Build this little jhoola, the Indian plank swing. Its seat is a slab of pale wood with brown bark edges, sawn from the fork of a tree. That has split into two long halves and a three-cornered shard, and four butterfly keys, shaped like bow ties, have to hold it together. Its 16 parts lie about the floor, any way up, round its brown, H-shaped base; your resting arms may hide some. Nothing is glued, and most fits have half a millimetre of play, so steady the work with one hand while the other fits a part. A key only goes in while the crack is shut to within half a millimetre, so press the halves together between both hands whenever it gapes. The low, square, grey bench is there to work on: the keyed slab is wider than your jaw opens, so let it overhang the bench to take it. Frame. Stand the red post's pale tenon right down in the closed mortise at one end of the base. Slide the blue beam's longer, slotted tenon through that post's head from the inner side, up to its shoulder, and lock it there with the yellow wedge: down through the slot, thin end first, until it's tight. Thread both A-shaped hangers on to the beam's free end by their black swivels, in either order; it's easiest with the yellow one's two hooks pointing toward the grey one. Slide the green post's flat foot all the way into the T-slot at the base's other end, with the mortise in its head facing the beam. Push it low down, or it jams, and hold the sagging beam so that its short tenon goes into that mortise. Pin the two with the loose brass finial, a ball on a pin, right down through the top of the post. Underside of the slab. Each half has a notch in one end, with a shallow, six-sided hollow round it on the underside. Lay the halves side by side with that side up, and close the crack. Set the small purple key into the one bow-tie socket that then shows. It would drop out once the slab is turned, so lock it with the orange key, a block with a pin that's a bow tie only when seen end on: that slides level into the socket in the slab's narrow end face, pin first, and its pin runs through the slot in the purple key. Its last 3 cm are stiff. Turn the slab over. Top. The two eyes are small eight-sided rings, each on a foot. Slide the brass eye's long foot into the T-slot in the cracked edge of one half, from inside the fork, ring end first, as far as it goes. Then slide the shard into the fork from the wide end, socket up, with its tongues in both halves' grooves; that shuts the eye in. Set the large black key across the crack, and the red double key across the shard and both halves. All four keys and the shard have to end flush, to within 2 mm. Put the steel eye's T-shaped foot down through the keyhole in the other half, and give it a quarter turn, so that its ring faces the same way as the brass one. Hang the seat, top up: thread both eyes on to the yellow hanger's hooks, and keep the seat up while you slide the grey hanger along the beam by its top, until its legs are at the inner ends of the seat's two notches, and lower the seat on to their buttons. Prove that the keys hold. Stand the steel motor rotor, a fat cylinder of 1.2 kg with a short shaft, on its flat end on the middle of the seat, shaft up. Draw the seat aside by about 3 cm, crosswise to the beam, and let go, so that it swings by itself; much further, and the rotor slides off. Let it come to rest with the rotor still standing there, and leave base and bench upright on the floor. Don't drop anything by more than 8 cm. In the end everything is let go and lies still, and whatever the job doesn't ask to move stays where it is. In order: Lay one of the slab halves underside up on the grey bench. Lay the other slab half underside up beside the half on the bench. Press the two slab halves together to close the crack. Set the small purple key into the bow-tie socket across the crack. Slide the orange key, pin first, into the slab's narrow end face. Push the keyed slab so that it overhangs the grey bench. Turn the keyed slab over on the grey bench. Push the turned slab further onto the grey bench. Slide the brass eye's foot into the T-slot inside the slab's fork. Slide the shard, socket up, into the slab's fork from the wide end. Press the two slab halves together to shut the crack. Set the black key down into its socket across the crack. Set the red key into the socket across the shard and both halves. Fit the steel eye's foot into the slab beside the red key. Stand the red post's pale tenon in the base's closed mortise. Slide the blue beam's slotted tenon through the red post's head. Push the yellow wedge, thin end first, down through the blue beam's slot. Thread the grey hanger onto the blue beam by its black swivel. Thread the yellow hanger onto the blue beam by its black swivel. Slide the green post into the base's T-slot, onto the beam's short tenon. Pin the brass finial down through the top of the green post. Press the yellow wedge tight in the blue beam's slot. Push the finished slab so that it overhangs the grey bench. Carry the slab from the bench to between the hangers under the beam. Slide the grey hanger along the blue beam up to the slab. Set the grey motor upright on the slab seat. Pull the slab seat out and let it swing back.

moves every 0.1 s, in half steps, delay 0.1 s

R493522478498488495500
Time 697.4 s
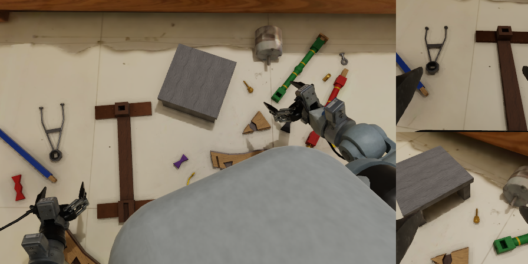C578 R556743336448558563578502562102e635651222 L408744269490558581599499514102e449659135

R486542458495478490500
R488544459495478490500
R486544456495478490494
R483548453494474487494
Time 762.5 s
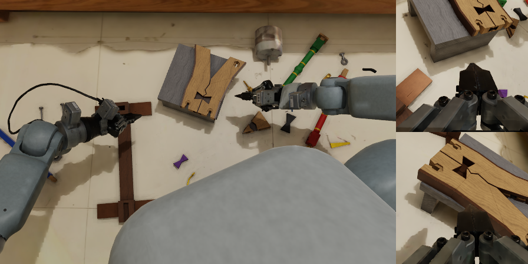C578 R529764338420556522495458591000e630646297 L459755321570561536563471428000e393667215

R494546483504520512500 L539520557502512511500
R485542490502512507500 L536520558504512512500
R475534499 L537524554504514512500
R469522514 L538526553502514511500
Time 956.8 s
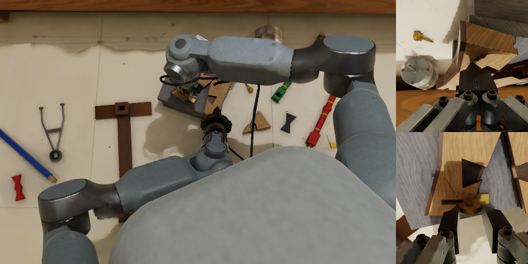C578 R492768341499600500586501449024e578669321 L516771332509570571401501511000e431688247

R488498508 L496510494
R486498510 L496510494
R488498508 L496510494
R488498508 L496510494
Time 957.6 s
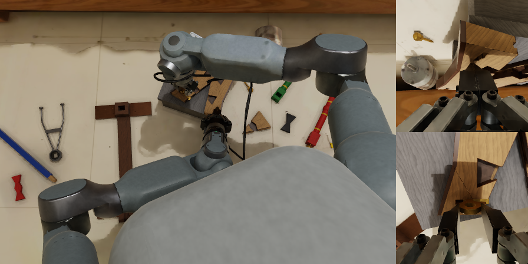C578 R488768343499600500586501449024e574669321 L516771332509570571401501511000e431688247

R497498503 L496510494
R497498503 L496510494
R497498503 L496510494
R497498503 L496510494
L496510494
L496510494
L496510494
L496510494
R499500502500502500514 L496510494
R499498504 L496510494
R493498506 L496510494
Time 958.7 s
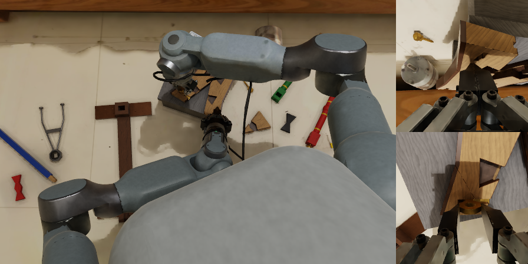C578 R488767344498600500586502448028e573669321 L516771332509570571401501511000e431688247

R493502506499502497494 L496510494
R497504501499502497491 L496510494
R497504501499500497493 L496510494
R497504503 L496510494
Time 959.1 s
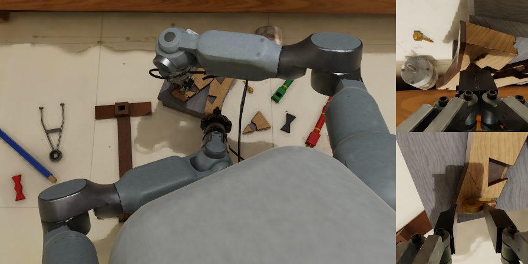C578 R486767345499600500585501447029e571669322 L516771332509570571401501511000e431688247

R496504505 L496510494
R497502503 L496510494
R497502503 L496510494
R499502502 L496510494
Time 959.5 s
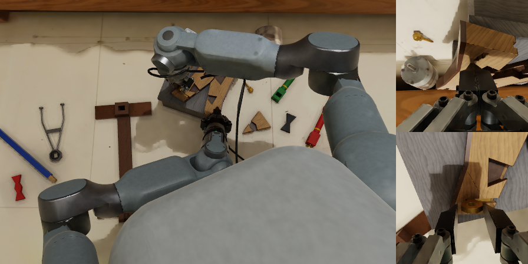C578 R486767345500600499585500448028e570669322 L516771332509570571401501511000e431688247

R500502500 L496510494
L496510494
L496510494
L496510494
L496510494
L496510494
L496510494
L496510494
L496510494
R500500500502500501510 L496510494
R499498502500500500510 L496510494
R500482500500500500507 L498494495
R504466500 L500478496
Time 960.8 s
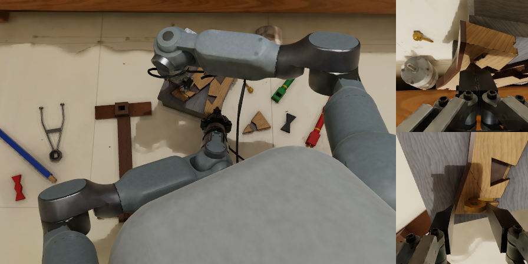C578 R485767345499600500585501448036e570668322 L516771331508570571401501511000e430688247

R505456498 L499458480
R506456500 L499442468
R505474498 L503462475e484502479
R505492498 L507484492e499506487
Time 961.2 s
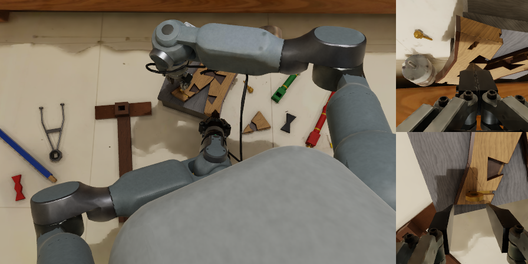C578 R484759346498600501585502448037e572666324 L515764327507571570401500511000e427688245

R508502496 L504496501
R510504497 L501496503
R510504495 L501496503
R508502496 L501496503
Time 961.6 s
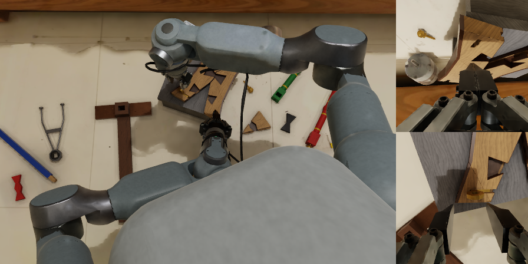C578 R484758346498600500585502448037e572666324 L515763326508571570401500511000e427688244

R505502498
hold
hold
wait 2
R519492494500488500516 L476494485500508504500
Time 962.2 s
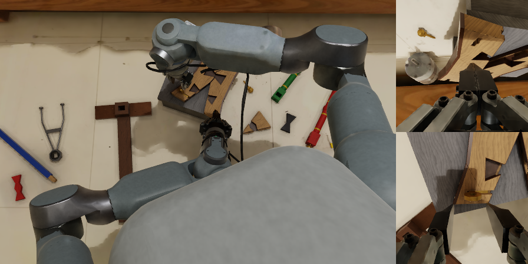C578 R485758345499600500585501448037e573665324 L515763326508571570401500511000e426688243

R536484490500478500516 L452486469499514508500
R540482489500476500511 L442488466498514510500
R536480488500476500514 L451482467499514508500
R540480489500474500511 L448482461498516510500
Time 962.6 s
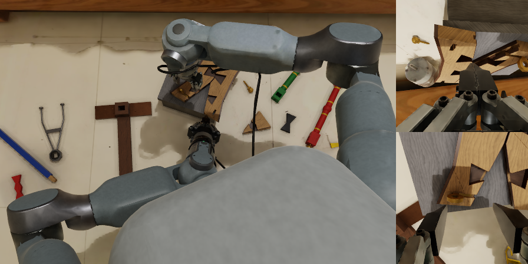C578 R492756343499600499592500460054e579663324 L506761321510572569402495519000e417683241

R540480491502476501508 L447486463498516510500
R545482489502476501510 L449484464499516508500
R552484485502472501508 L446484463501516509500e443458464
R551486489502474501506 L445486465501514509500e449462464
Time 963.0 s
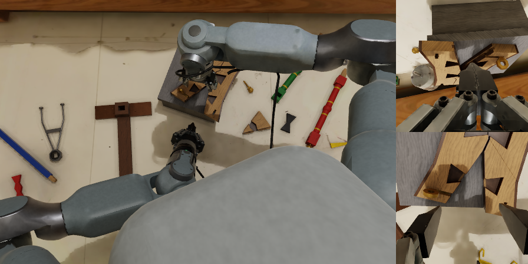C578 R502753340500600499597500477067e589659323 L495758314512572568405488530000e405675237

R554490486502476501509e553464496 L449488464499514508500
R559492484502476501508e557460491 L447484465498514510500
R566492484500476500506 L445486465498514510500
R564496483500476500500 L447486463499514508500
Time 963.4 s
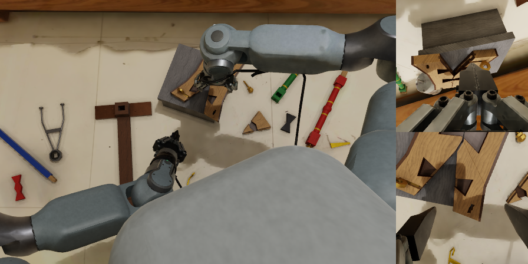C578 R515751337500600499600500494077e600652321 L484755308514573566410482539000e394665230

R566500484502476501500 L446486463498516510500
R567504480502478501500 L446486463498514510500
R566516478500478500500 L445486465498514510500
R562526478500476500500 L444488462497514509500
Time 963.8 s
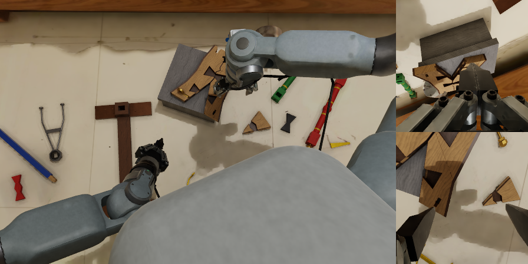C578 R528752334500600500599500510078e612647317 L473752301516575564416476549000e386654222

R561532480500476500500 L443486464498514510500e473446441
R556542480498476499500 L467492479500508506500e486472458
R551552483498478499500 L491500490
R547554483500478500500 L503500497
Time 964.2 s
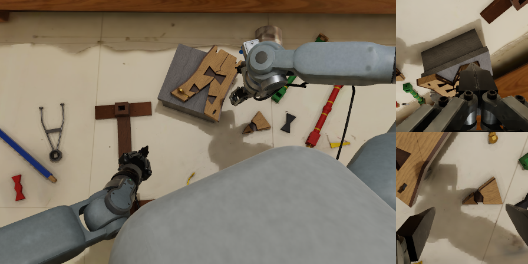C578 R539759331499600500596500528078e619644312 L464750296517576563421472555000e382646214

R546560485501480498500
R540564485499480497500
R535560487498482499500
R522540493498488499500
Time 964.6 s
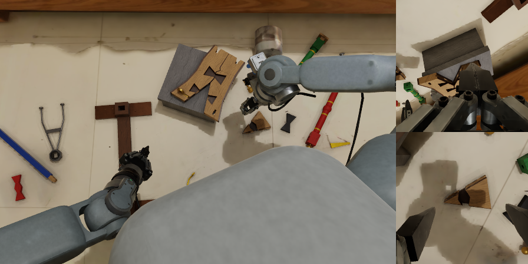C578 R548770329500600501591500542078e621644309 L464750296517576563421472555000e382646214

R519532494498490499500
R512532496500490500500e489496513
R515532493501492498500e488494515
R511524500501492498500
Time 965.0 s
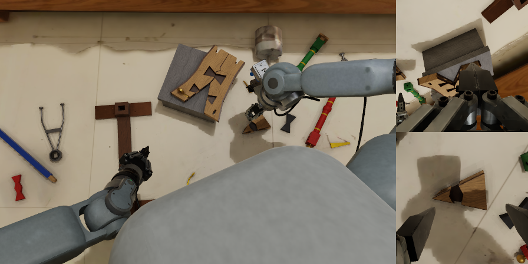C578 R552778327500600500588500548078e620645310 L464750295517576563421472555000e382646214

R507518503500492500500
R506514502502494501500
R504514500502496501500
R503514497499496502500e491494514
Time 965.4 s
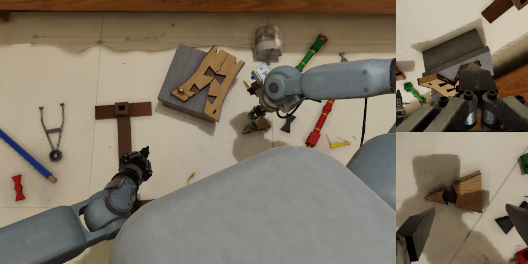C578 R554781327501600501586499552078e619645311 L464750295517576563421472555000e382646214

R505514498500494500500e487492517
R504510506
R499506504
R496502505
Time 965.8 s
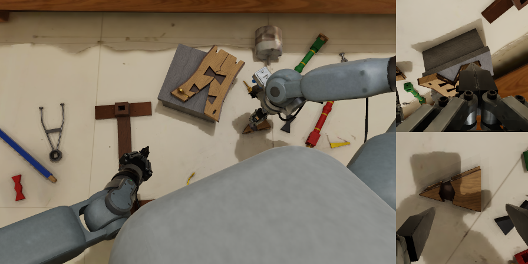C578 R555784326501600500584499554078e618644313 L464750295517576563421472555000e382646214

R496500505
R495500502
R495500502
R497500503
hold
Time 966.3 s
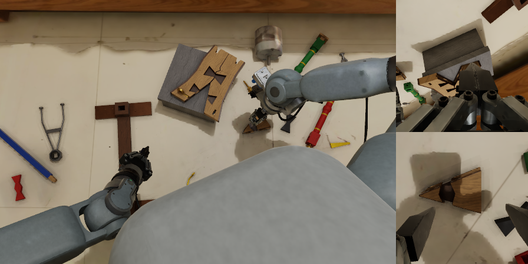C578 R555784326501600501584499554078e618644313 L464750295517576563421472555000e382646214

hold
hold
hold
R500522500499498502480
R501540498499498502480
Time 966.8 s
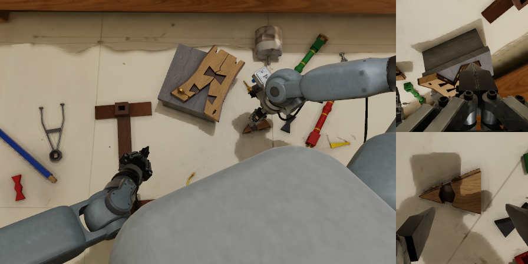C578 R554784327500600501584500555076e617645313 L464750295517576563421472555000e382646214

R507536494498500499486
R507530494499500497486
R503528497499500497489
R504528495498500499493e480506514
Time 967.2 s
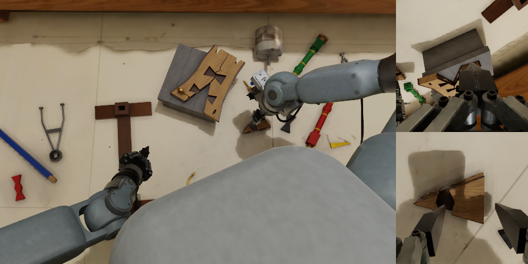C578 R554790327500600501583500555054e615647314 L464750295517576563421472555000e382646214

R506520496e484498513
R506514500
R502512501
R501514498
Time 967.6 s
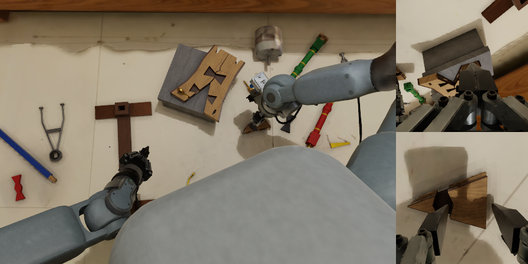C578 R555794326500600500583500555050e612649316 L464750295517576563421472555000e382646214

R501516496
R502518494
R503512497
R504506495e493496508
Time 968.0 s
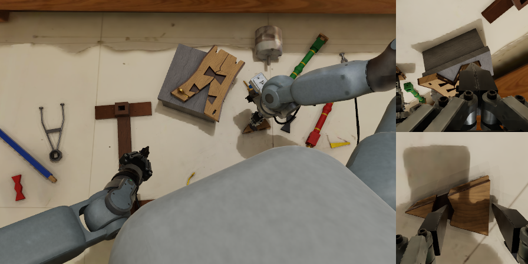C578 R554797327500600500583500555050e610650316 L464750295517576563421472555000e382646214

R503502497e493494508
R501500498500500500460
R500500500500500500460
R501500498500500500460
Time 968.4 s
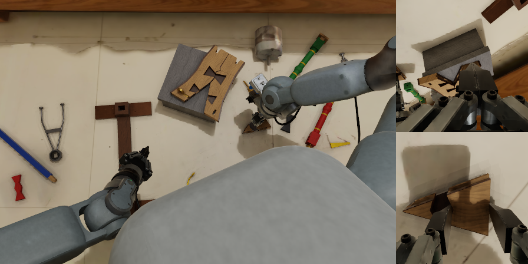C578 R555797326500600500583500555041e609650317 L464750295517576563421472555000e382646214

R501500498500500500460
R501500498500500500460
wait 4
R500470500 L502494505493488491527
R500440500 L505490510485478482527
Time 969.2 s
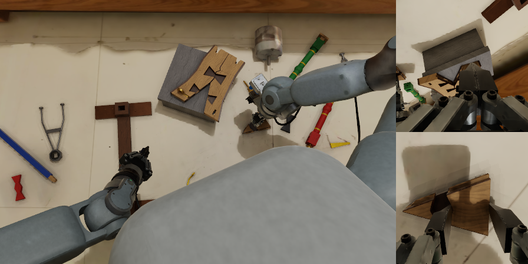C578 R555797326500600500583500555041e610649317 L464750295517577562420474554002e382646214

R497450503 L505486515492484486523
R488448504499486502490 L504484517494484487533
R489436502500474500490 L507486511490478481527
R489444507502480501490 L505486515492484486519
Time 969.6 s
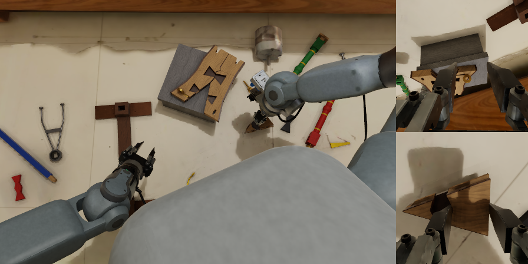C578 R555786326500600500580500561041e614643316 L465748296517580557411488544041e382646214

R484450503499476502490 L503486514490482486519
R489446502500464500490e499456515 L503486516485474482515
R485440507502462501490e497448518 L506480524486472480525
R483438504500460500490 L507480522486472480518
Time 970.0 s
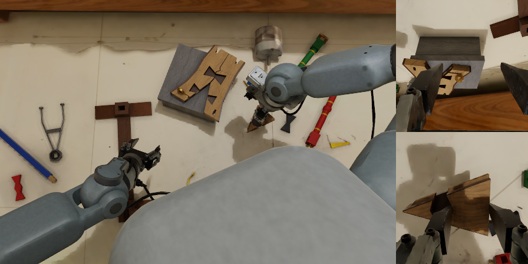C578 R552775326500600500565500576041e616635317 L466746298518583552404503529066e382647214

R486440503500460500490 L505482521484472481526
R483440504502462501490 L505484521483472483518
R485438505502460501490 L504484525483470483517e508518512
R485438505500460500490e459412536 L502484524481470482509e508518512
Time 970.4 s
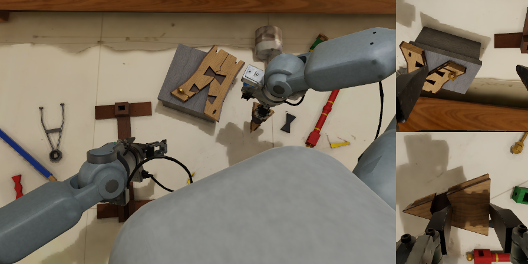C578 R549764326500600500541500591041e614624321 L467743300520587544402519507094e383649217

R489442507501460498490e459416530 L502486522480472484505
R490444509503460499490 L500488523481472487500
R492450505503460499490 L500488523480470486500
R490454503501460498490e463432514 L500488523480470486500
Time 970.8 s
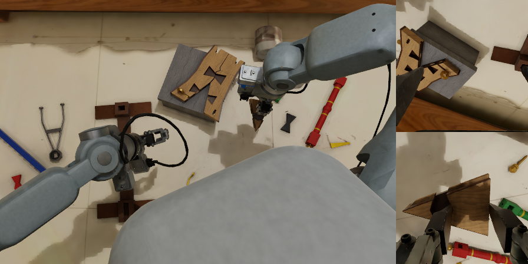C578 R547753327500600500514500599041e607609326 L468741303523591534406530483100e385651220

R490462503500460500490e449428517 L499488525480470486500
R495466509502460501490 L501490522479470488500
R500474504501462498490 L498492523479470488500
R497480503501462498490e440444512 L501492522479472488500
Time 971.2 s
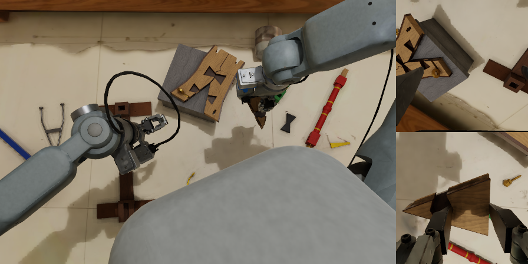C578 R545746327500600500485500599041e599598328 L470739305527593524416534458100e386653225

R497486503501462498490e429444514 L497494520478470490500
R502490505501460498490 L499494519477470487500
R503496503501460498490 L499494519477472487500
R503498503503460499490 L497496520476470489500
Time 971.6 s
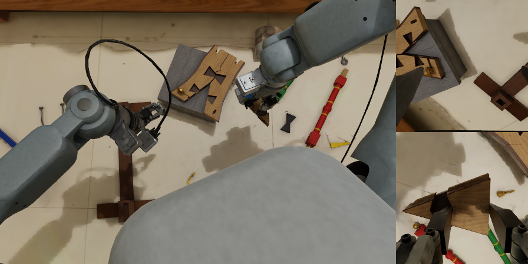C578 R544744327500600500458500591041e588589330 L471738307532594513430532436100e388655230

R501498503500462500490 L499498519476470489500e514514520
R502498501500462500490e454476504 L498500516476472489500
R500498504503462499490e454478504 L499500515474472488500
R500498506503460499490 L499502515474470488500
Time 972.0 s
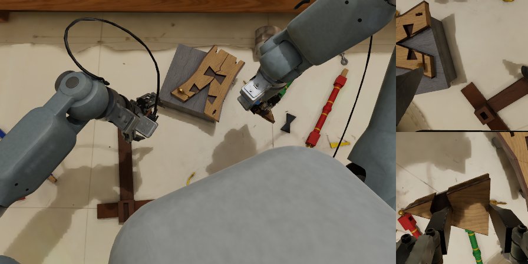C578 R544743327499600500434500575041e580585331 L471738310538592503448525418100e391657234

R499498502501460498490 L498502516474470488500
R503498503501462498490 L497504514474472488500e505496521
R500498504501462498490 L499504515474472488500e505492521
R500498504501462498490 L497504514476470491500
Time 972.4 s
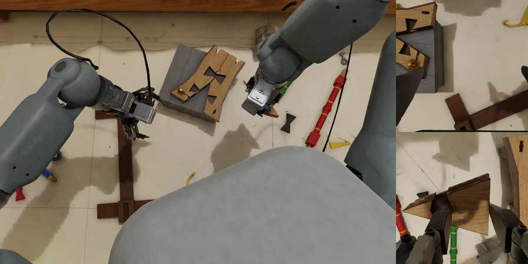C578 R543743327500600500415500553041e573582332 L472738311547588495468512406100e393659238

R500498504500462500490e481492499 L500506513474472488500
R500498504500462500490e488494498 L500504511473472486500
R500498506501462498490 L500508513473470488500e506498517
R498498506503460499490 L500508513474472488500e504494518
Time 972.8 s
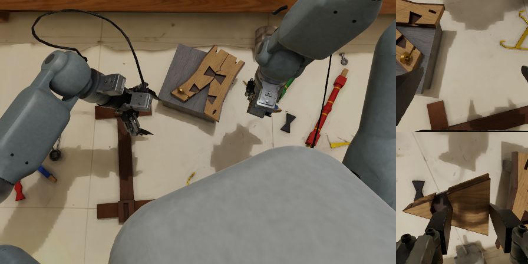C578 R543743326500600500404500527041e568581332 L473738313557582489488495401100e394660240

R500498506502460501490 L497510514474474490500
R499498502500462500490e490494498 L498510512473472488500
R499498504500462500490e492496499 L501510513473472486500
R497498503500462500490 L500510511473472488500
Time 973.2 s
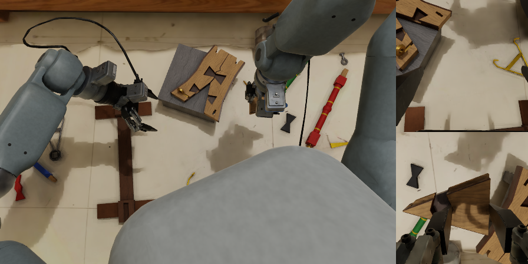C578 R543743327500600500400500499041e563579331 L473739315566574487506477403100e396660243

R496498505502462501490 L502510511473472488500e507502511
R498498506502462501490 L502510511473472486500e505500510
R492502504500462500490e494502500 L496516511474474488500
R488504504501462498490e499506504 L498514512475474486500
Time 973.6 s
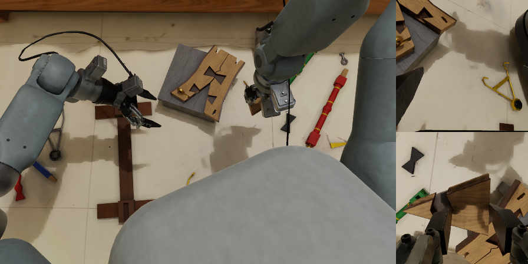C578 R543743327500600500404500471041e559579331 L474740317576564487521458412100e398662244

R472510507502462501490 L503514510474474484500
R464516504500460500490 L502516511474472484500
R449526505500464500490 L503516510475474486500
R437532509500468500490e475540514 L501514509477478487500e507506505
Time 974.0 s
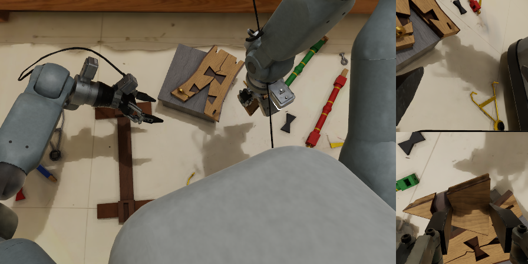C578 R538745328501600500416501446041e555581332 L475743319584553492530440426100e401666244

R442528506499476502490e496540516 L501510509483482489500e504498508
R439528509501482503490 L498516506486486493500
R435532508502482501490 L500512506485484490500
R429534508500480500490e482552515 L502512505483482489500
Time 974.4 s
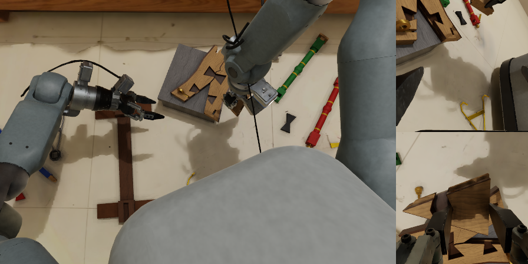C578 R526751329500600500426500432041e551588334 L475745321589545497534429438100e402668244

R452524508500488500490e513542516 L500510504489488494500
R450524509501490503490 L502510505489490494500e502498507
R440528507499484502490 L505508508487486489500e504500508
R429534508499480502490e482554508 L500518504485484490500
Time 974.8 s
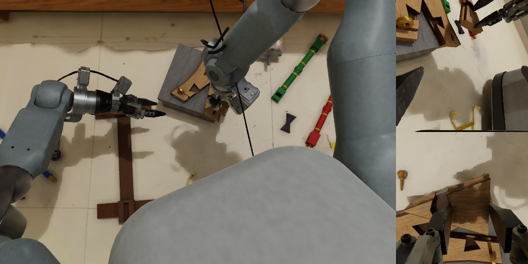C578 R516757330501600500434501425041e548596336 L476746322592539502534421448100e403670244

R452522508501488503490e511546511 L497516501489488494500
R451524505501490503490 L501514503489488494500
R441530508500484500490 L503510510486484491500
R426534509500482500490e480562503 L503516510485482488500e510510502
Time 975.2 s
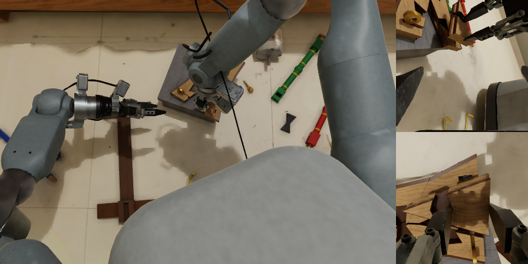C578 R506762331500600500443500418041e545605337 L476748323594534508534415459100e405672243

R450522507502490501490e512554507 L502512505490490492500e505500508
R476510502 L501524503486488491500
R493502502 L501522513482476485500
R499500504e524514505 L503538510477472481500
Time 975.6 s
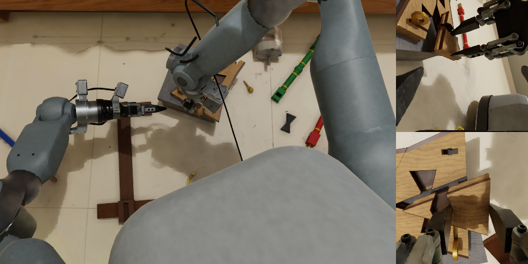C578 R498766331500600500448501415041e544613338 L477751325595527516531409471100e407674243

R499500504e530518507 L502538507477472481500
L504536512481472482500e525526490
R494500500 L501530509484476486500e519518494
L502530501485484490500
